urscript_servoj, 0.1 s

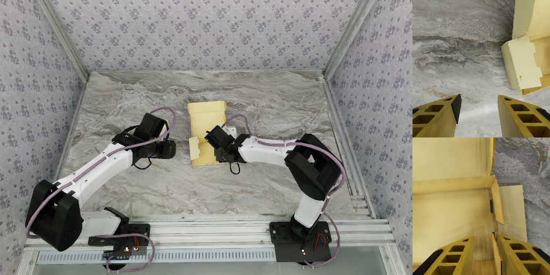R joints 48 101 57 -25 20 42, 294 -69 32, 48 1 -88, 3 -100 0, 25. L joints -31 72 49 -37 0 -22, 269 157 113, 44 -23 -87, -16 -97 18, 39. Camera -186 15 942, 52 -1 -86, -1 -100 0
servoj([0.8302, 1.7650, 1.0016, -0.4436, 0.3465, 0.7372]) # right
rq_move(186) # right
servoj([-0.5388, 1.2579, 0.8474, -0.6390, -0.0059, -0.3809]) # left
rq_move(147) # left

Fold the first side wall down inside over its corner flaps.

servoj([0.8540, 1.7069, 1.0187, -0.5296, 0.3572, 0.7631]) # right
rq_move(183) # right
servoj([-0.5388, 1.2588, 0.8474, -0.6395, -0.0059, -0.3809]) # left
rq_move(144) # left
